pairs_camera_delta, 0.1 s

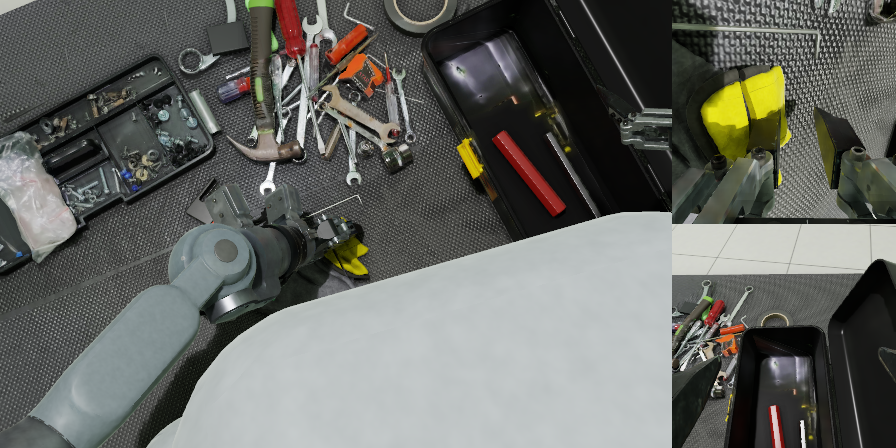R 308 -162 846, -39 -59 70, 87 -48 8, 101. L 21 12 1172, 54 -12 83, 70 -48 -52, 22. Camera 1186, 0 -15 -99

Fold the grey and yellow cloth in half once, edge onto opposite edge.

L: position x=-1 y=+1 z=+1 rotation rx=-0.2 ry=-0.1 rz=+0.0 grip=-22
